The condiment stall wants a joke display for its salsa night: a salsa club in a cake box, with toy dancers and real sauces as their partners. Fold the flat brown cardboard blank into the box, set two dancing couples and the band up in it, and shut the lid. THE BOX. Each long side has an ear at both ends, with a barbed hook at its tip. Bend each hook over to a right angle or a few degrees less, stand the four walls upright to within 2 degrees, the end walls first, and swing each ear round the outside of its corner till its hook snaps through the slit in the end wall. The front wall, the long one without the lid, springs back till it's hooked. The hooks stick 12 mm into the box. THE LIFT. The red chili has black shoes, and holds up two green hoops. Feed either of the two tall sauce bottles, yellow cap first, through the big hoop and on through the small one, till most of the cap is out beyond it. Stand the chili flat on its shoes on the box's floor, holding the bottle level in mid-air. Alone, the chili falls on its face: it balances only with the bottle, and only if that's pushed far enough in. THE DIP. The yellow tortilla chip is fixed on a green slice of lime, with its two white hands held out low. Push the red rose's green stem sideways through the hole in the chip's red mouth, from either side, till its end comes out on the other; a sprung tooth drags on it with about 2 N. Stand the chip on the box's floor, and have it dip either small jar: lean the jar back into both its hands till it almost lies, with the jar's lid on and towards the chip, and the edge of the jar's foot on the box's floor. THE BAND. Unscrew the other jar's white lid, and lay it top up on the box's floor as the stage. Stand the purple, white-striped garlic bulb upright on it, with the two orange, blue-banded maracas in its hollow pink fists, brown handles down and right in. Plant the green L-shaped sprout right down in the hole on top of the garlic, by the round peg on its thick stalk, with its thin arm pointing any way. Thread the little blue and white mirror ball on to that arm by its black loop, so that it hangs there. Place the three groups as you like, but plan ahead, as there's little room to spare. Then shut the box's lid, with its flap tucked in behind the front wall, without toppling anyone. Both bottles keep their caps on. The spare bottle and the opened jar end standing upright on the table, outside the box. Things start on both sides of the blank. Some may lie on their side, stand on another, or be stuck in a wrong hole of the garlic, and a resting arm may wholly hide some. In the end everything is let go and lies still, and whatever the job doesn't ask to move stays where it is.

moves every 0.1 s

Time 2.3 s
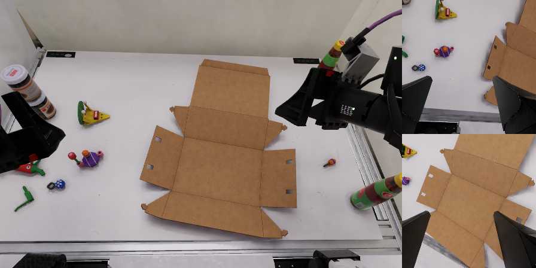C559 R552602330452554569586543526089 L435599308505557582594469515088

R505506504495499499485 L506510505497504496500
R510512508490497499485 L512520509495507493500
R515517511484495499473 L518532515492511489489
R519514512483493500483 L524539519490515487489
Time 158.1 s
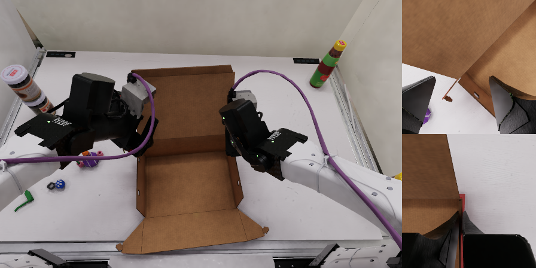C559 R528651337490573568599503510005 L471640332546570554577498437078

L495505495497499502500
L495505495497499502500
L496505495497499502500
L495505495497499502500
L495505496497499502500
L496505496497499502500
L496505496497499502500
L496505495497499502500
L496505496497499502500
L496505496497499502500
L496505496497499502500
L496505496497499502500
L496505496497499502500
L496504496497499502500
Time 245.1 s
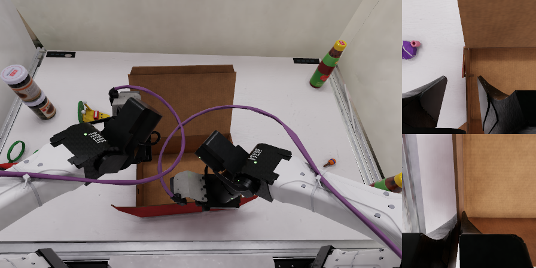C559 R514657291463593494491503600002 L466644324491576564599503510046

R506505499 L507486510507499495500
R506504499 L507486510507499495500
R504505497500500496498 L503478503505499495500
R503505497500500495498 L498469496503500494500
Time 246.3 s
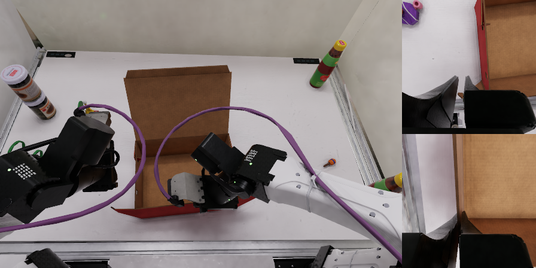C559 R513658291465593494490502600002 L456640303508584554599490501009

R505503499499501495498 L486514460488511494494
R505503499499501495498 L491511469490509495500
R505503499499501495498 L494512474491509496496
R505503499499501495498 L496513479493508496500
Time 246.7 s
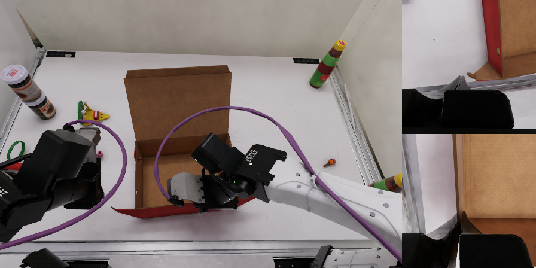C559 R513658291465593494490502600002 L452643293515588546599486496000

R505503499499501495498 L496514482494506497500
R505503499499501495498 L497512485495505497500
R505503499499501495498 L499508489496505497500
R505503499499501495498 L500506493497504497500
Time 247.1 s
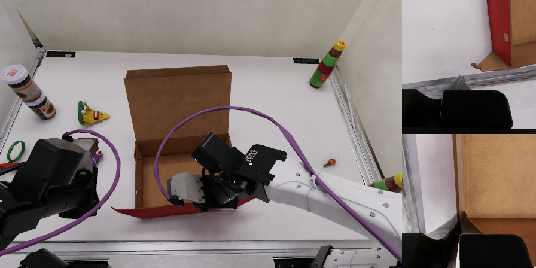C559 R513658291465593494490502600002 L450646289517589541599484493000

R505503499499501495498 L501508496498503498500
R505503499499501495498 L503509498499503498500
R505503499499501495498 L503511500499502498500
R505503499499501495498 L504510502500502497500
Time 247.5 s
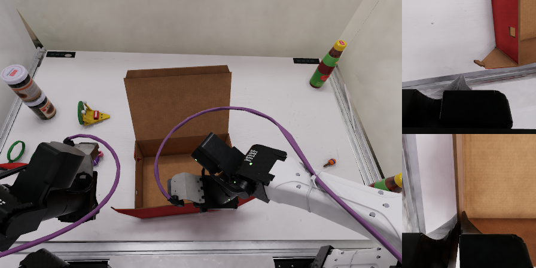C559 R513658291465593494490502600002 L449649287517591538599485493000

R505503499499501495498 L505506504501502497500
R505503499499501495498 L505502506503502497500
R505503499499501495498 L506499507503502497500
R505503499499501495498 L506499507503501497500
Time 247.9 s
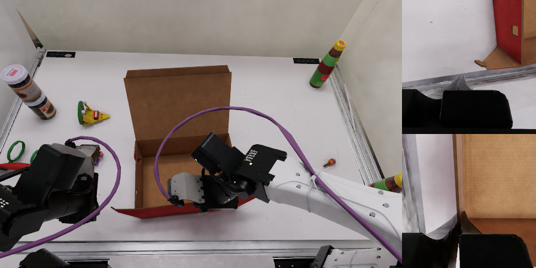C559 R513658291465593494490502600002 L449650286517591538599485493000

R505503499499501495498 L505500506502501497500
R505503499499501495498 L505500506502501497500
R505503499499501495498 L505500506502501497500
R505503499499501495498 L505500506502501497500
R505503499499501495498 L505500506502501497500
R505503499499501495498 L504500505502501497500
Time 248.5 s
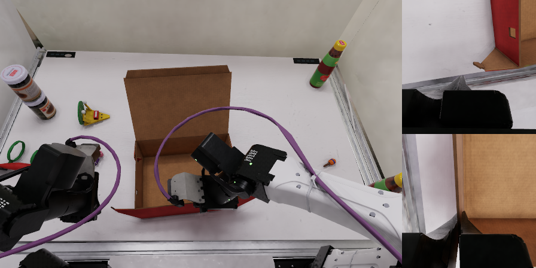C559 R513658291465593494490502600002 L450650287518590539598483492000

R505503499499501495498 L503500503
R505503499499501495498 L502500502
R505503499499501495498 L502499501
R505503499499501495498
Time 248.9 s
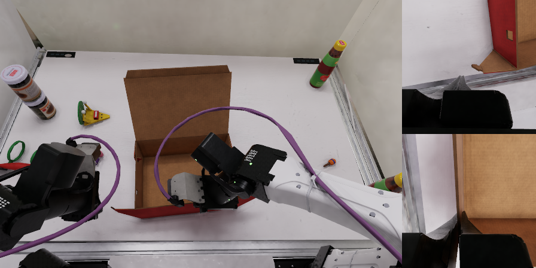C559 R513658291465593494490502600002 L451650288520590539598482492000

R505503499499501495498
R505503499499501495498
R505503499499501495498 L502510498
R505503499499501495498 L503518497500498500500
R505503499499501495498 L503519496
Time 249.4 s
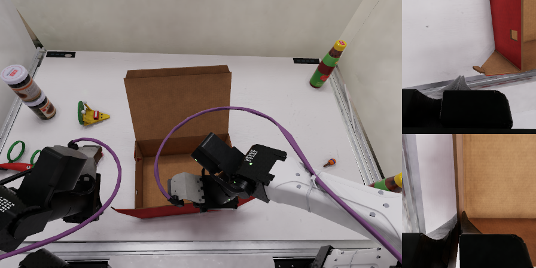C559 R513658291465593494490502600002 L451653287520590538598482492000

R505503499499501495498 L507513500
R505503499499501495498 L511505506502497499500
R505503499499501495498 L513502509503497499500
R505503499499501495498 L512502509502497500500
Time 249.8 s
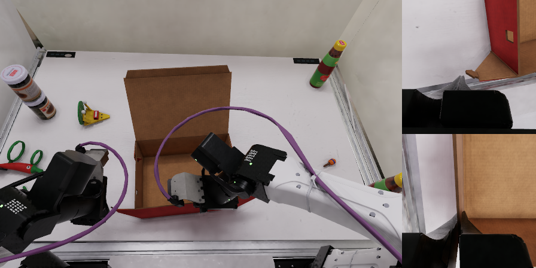C559 R513658291465593494490502600002 L453655287521590538598481491000

R505503499499501495498 L510501509501497501500
R505503499499501495498 L508500509501497501500
R505503499499501495498 L508499508502497501500
R505503499499501495498 L509496508503497500500
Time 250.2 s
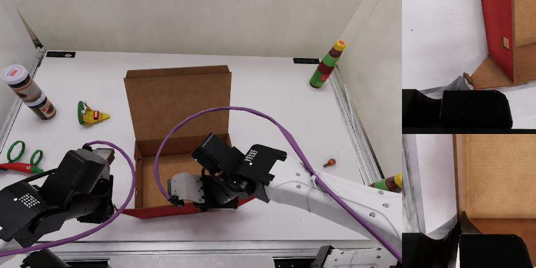C559 R513658291465593494490502600002 L456657288520591537598482492000

R505503499499501495498 L510495507503497499500
R505503499499501495498 L510495507502497499500
R505503499499501495498 L508494506502497500500
R505503499499501495498 L506493506503498500500
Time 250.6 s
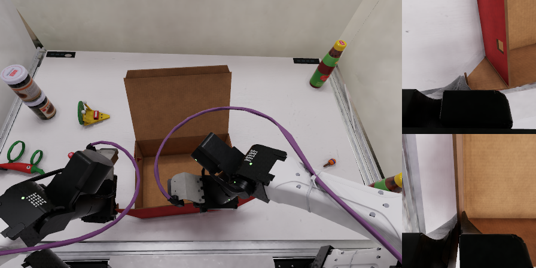C559 R513658291465593494490502600002 L457658288519591537598482492000

R505503499499501495498 L505492506503498499500
R505503499499501495498 L506492506503498498500
R505503499499501495498 L506492506503498498500
R505503499499501495498 L506492506503498498500
R505503499499501495498 L506492506503498498500
R505503499499501495498 L506492506503498498500
R505503499499501495498 L506492506503498498500
R505503499499501495498 L506492506503498498500
R505503499499501495498 L506492506503499498500
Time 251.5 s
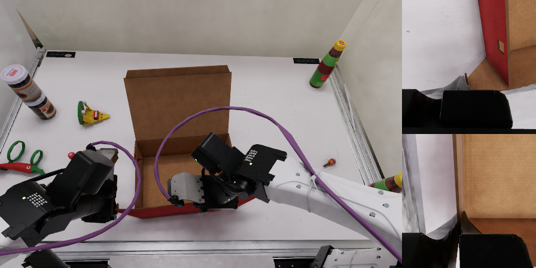C559 R513658291465593494490502600002 L457658288518591538598483493000

R505503499499501495498 L506492505503499498500
R505503499499501495498 L506492505503499498500
R505503499499501495498 L505492505502499498500
R505503499499501495498 L506492505502499498500
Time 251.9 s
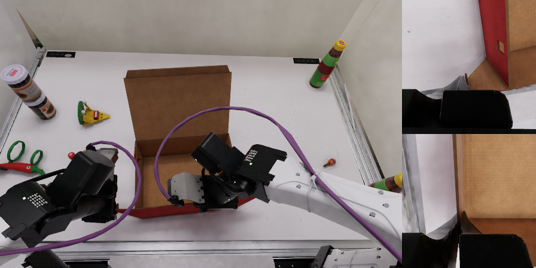C559 R513658291465593494490502600002 L457658289518591538598483493000

R505503499499501495498 L506492505502499498500
R505503499499501495498 L505493505
R505503499499501495498 L505493504
R505503499499501495498 L506493504
R505503499499501495498 L506494504
R505503499499501495498 L506494504
R505503499499501495498 L506494504
R505503499499501495498 L506493504
R505503499499501495498 L506494504
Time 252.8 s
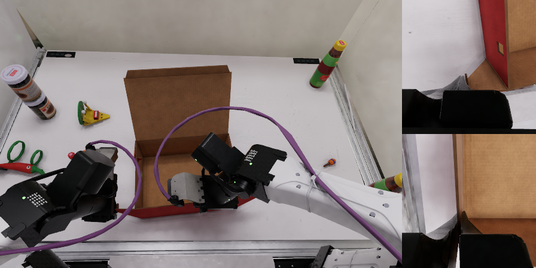C559 R513658291465593494490502600002 L457657289517590539598484494000

R505503499499501495498 L505494504
R505503499499501495498 L505495503
R505503499499501495498 L505495503
R505503499499501495498 L499495503
R505503499499501495498 L494495503
R505503499499501495498 L490494502
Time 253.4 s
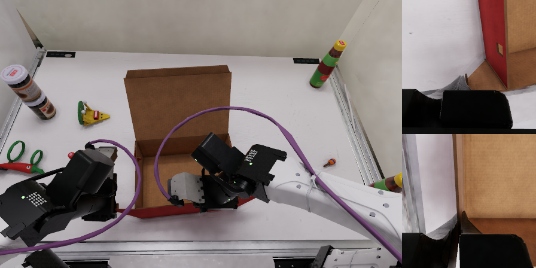C559 R513658291465593494490502600002 L457657290518590540598483495000

R505503499499501495498 L488493500
R505503499499501495498 L488494497
R505503499499501495498 L488497494
R505503499499501495498 L489499492498502502500
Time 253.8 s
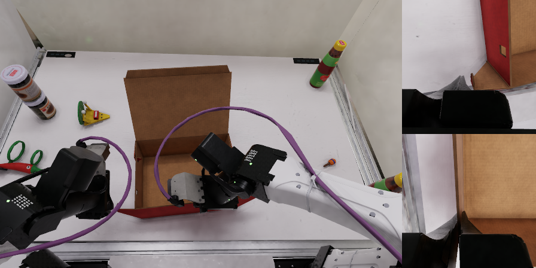C559 R513658291465593494490502600002 L455655291520588543598480495000

R505503499499501495498 L488499491498502502500
R505503499499501495498 L488499490497502502500
R505503499499501495498 L487498490497502502500
R505503499499501495498 L489500491497501502500
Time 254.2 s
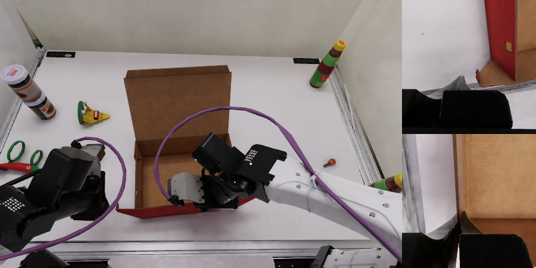C559 R513658291465593494490502600002 L453654290520588542598480495000

R505503499499501495498 L492500492497502502500
R505503499499501495498 L495500493498502502500
R505503499499501495498 L495500494498502502500
R505503499499501495498 L495500495
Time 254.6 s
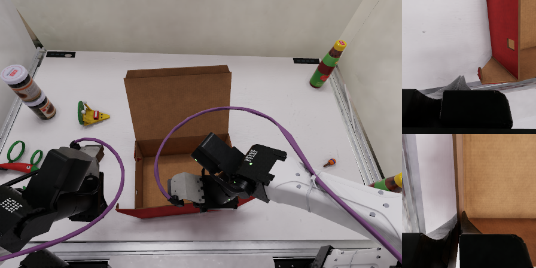C559 R513658291465593494490502600002 L452654289520589542598481494000

R505503499499501495498 L496500495
R505503499499501495498 L496500495
R505503499499501495498 L496500495
R505503499499501495498 L496500495
R505503499499501495498 L496500495
R505503499499501495498 L496500496
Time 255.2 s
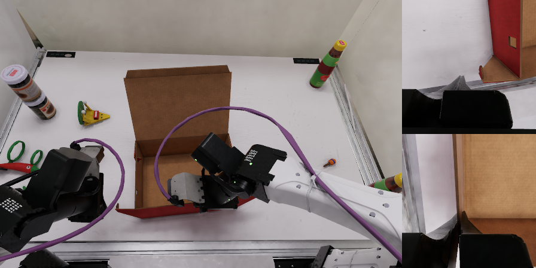C559 R513658291465593494490502600002 L452654289519589541598482494000

R505503499499501495498 L497499497
R505503499499501495498 L498499498
R505503499499501495498
R505503499499501495498
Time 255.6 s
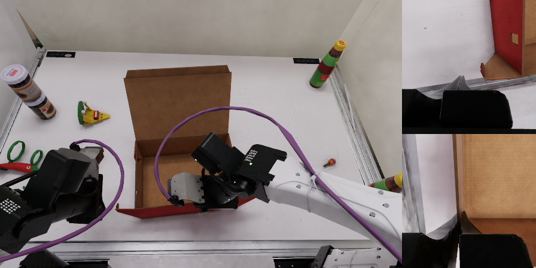C559 R513658291465593494490502600002 L451654288519590540598482493000

R505503499499501495498
R505503499499501495498
R505503499499501495498 L500488501499497498500
R505503499499501495498 L500477502498495497500
R505503499499501495498 L502477504495488495540
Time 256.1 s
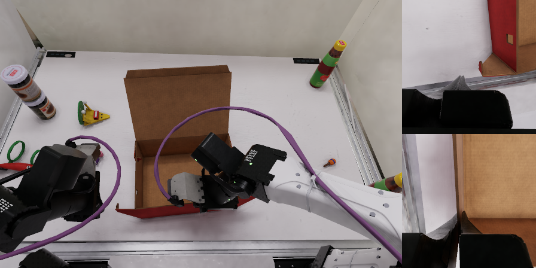C559 R513658291465593494490502600002 L451649289520589542598480495003

R505503499499501495498 L503485504491483493540
R505503499499501495498 L506497502487478495540
R505503499499501495498 L508499503486475496531
R505503499499501495498 L512497505489473499538
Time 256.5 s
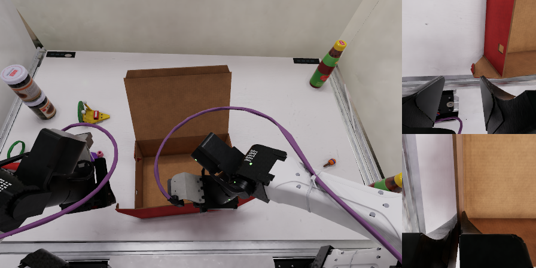C559 R513658291465593494490502600002 L453645292517592536596476515061

R505503499499501495498 L513495507491471502527
R505503499499501495498 L514496505493470505509
R505503499499501495498 L512498505493468508500
R505503499499501495498 L510499503495467510500
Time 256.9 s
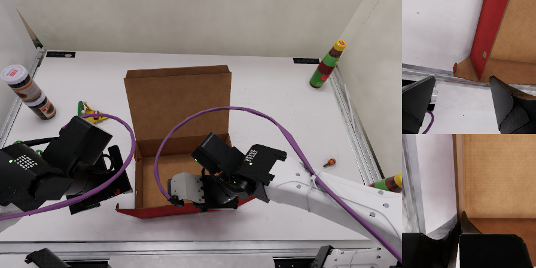C559 R513658291465593494490502600002 L460643294508594532590480538079

R505503499499501495498 L508500501496467512500
R505503499499501495498 L506500498497468513500
R505503499499501495498 L503501497498471513500
R505503499499501495498 L500502496499474513500
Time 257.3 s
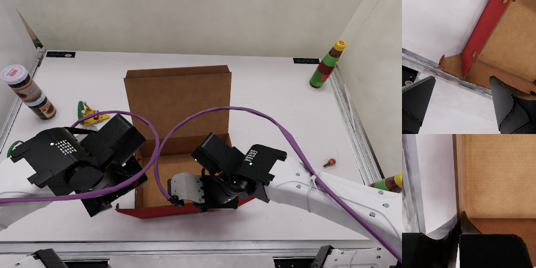C559 R513658291465593494490502600002 L465642295493596528580488559079

R505503499499501495498 L495502497500481510500
R505503499499501495498 L494502496501483510500
R505503499499501495498 L494502496501485510500
R505503499499501495498 L497502495500485511500
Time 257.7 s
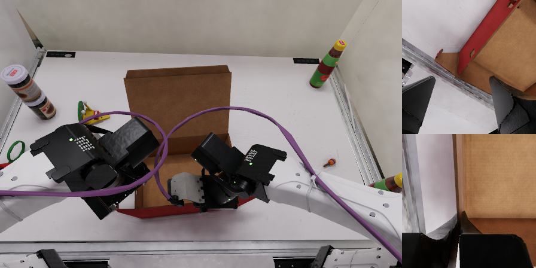C559 R513658291465593494490502600002 L467641295486596526571492570079

R505503499499501495498 L498503495500487511500
R505503499499501495498 L496503495500488511500
R505503499499501495498 L493502496501491510500
R505503499499501495498 L491502497501494509500
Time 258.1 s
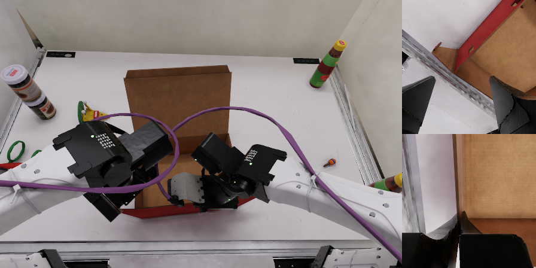C559 R513658291465593494490502600002 L469642295480595523564495576079

R505503499499501495498 L489502498501496508500
R505503499499501495498 L490502498501498507500
R505503499499501495498 L491503498501498507500
R505503499499501495498 L491503498501499507500
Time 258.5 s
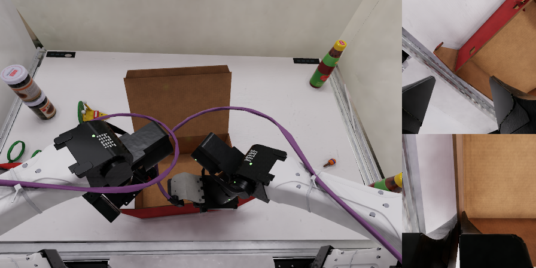C559 R513658291465593494490502600002 L468642295479595523563496578079

R505503499499501495498 L491503498501499507500
R505503499499501495498 L491503498501499507500
R505503499499501495498 L491503498501499507500
R505503499499501495498 L491503498501500507500
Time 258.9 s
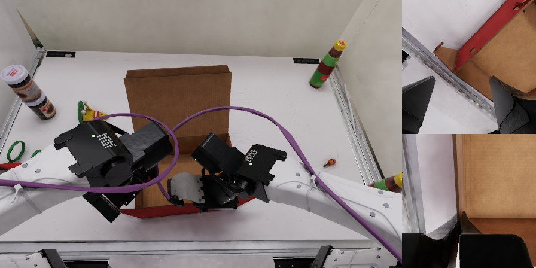C559 R513658291465593494490502600002 L468642295478595523562495578079

R505503499499501495498 L491503498501500507500
R505503499499501495498 L491503498501500507500
R505503499499501495498 L492503498501500507500
R505503499499501495498 L492503498501500507500
R505503499499501495498 L492503498500500506500
R505503499499501495498 L491503498500500506500
R505503499499501495498 L491503498500500506500
R505503499499501495498 L491503498500500506500
R505503499499501495498 L491503498500500506500
R505503499499501495498 L491503498500500506500
R505503499499501495498 L492503498500500506500
R505503499499501495498 L493503498500500505500
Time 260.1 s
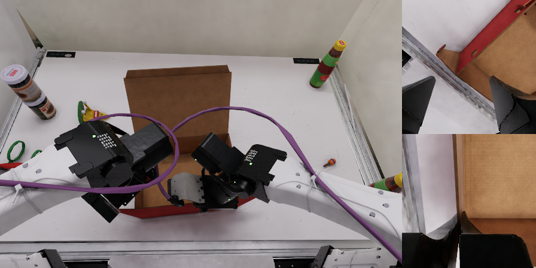C559 R513658291465593494490502600002 L467642295476594523563497578079

R505503499499501495498 L496503498500500504500
R505503499499501495498 L497502498
R505503499499501495498 L498503498
R505503499499501495498 L498503499
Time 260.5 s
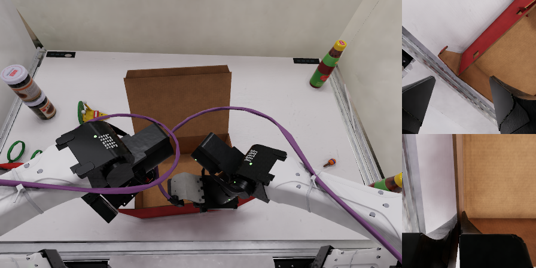C559 R513658291465593494490502600002 L466642295475594523563498578079

R505503499499501495498 L499503499
R505503499499501495498 L499503499
R505503499499501495498 L498512499500499502500
R505503499499501495498 L498520499501498502500
R505503499499501495498 L498527499501498502500
R505503499499501495498 L502529501
R505503499499501495498 L505524503
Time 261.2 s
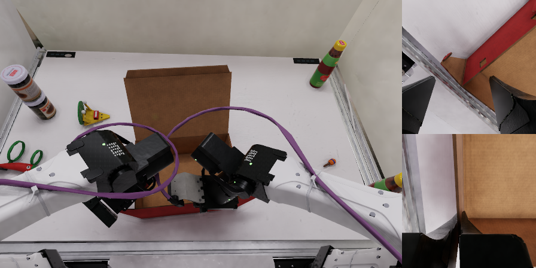C559 R513658291465593494490502600002 L465648293471593522562501579079

R505503499499501495498 L506521504
R505503499499501495498 L505516504
R505503499499501495498 L504512503
R505503499499501495498 L504508507502503499500
